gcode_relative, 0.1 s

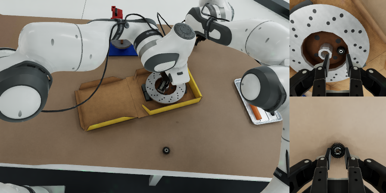R 782 -248 25, 10 1 -99, 6 -100 0, 28. L 477 -87 58, 4 6 -100, -90 44 -1, 35. Camera -9 7 837, 49 -1 -87, 4 -100 4

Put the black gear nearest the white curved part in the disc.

T1 G91 G1 X-4.0 Y1.6 Z20.2 A0.0 B0.0 C0.0 S0.3
T2 G91 G1 X-12.5 Y-1.2 Z10.4 A-0.9 B0.1 C2.4 S54.1
